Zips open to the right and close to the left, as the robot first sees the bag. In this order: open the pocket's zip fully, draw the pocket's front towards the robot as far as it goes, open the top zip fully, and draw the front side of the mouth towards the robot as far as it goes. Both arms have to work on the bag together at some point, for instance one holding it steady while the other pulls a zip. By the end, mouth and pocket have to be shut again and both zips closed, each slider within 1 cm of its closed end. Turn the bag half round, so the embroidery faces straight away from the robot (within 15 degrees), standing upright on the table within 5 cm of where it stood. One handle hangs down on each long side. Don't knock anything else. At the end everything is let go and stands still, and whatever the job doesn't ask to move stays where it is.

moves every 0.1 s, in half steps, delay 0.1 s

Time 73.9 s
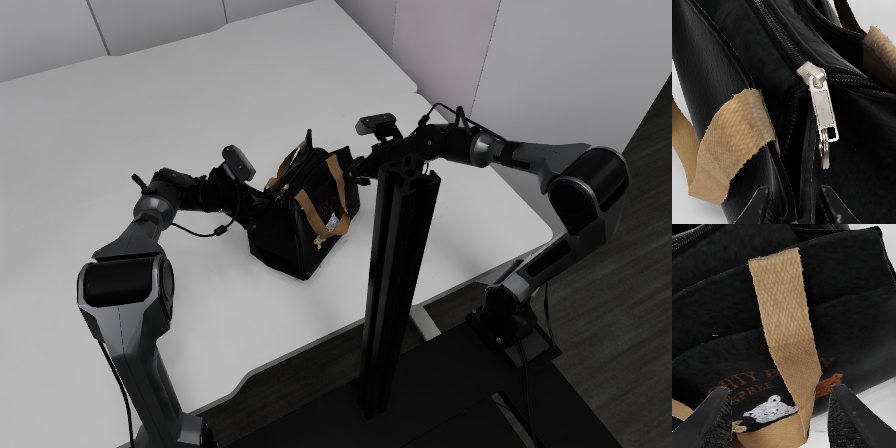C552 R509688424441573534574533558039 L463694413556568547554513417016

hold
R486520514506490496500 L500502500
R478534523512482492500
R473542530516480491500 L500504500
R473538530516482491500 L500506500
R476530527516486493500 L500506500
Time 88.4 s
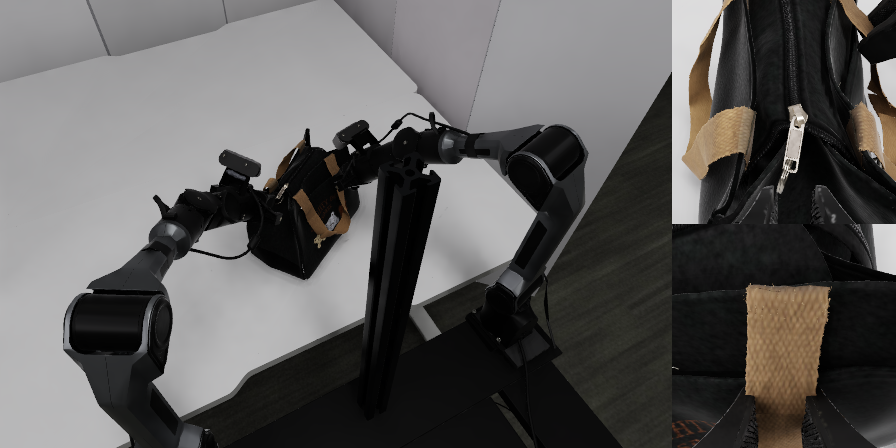C552 R501700431440572533563518576018 L468686408540563566586499449013

L530508533479498509500
L523522518481500505500
L520528514483498506500
L518530514483500506500
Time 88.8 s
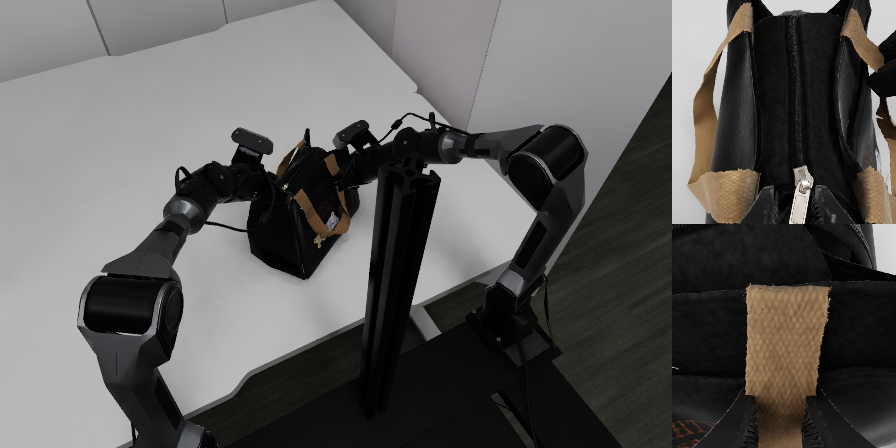C552 R501700431440572533563518576018 L471683415536569563587499450013

L515526510485500505500
L512528507488500502500
L513530505493500501500
L512530507493502501500
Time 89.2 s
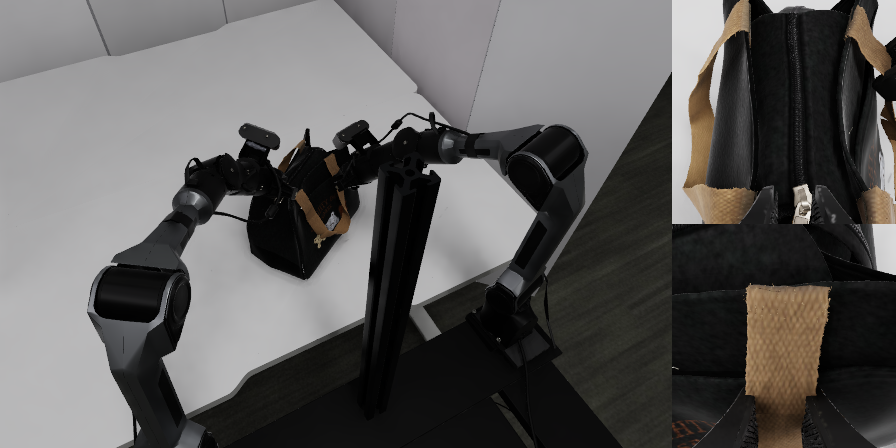C552 R501700431440572533563518576018 L473685417535572560587499451013

L512528507
L509526510
L510528508
L509524506
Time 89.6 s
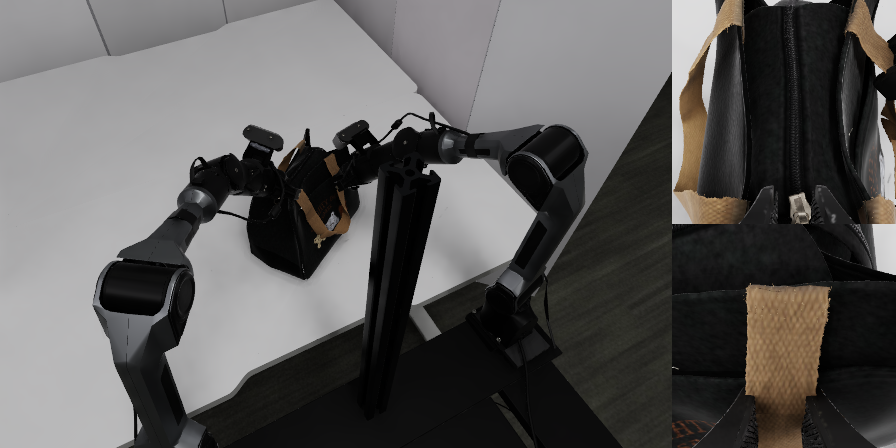C552 R501700431440572533563518576018 L474688418535573558587498451013

L507518505
L506512502499500502494
L506512502499500502494
L503512503
